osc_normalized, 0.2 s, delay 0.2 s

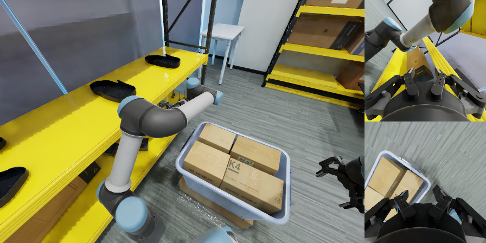R 363 -341 12, 1 1 -100, -81 -59 -1, 85. L 430 409 -82, -90 44 -9, 17 51 84, 60. Camera -18 5 487, 62 34 -71, 49 -87 1

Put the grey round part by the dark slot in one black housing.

[0.000, 0.000, 0.000, 0.000, 0.000, 0.000, -1.00, 0.178, 0.120, -0.276, -0.147, 0.102, 0.051, -0.40]
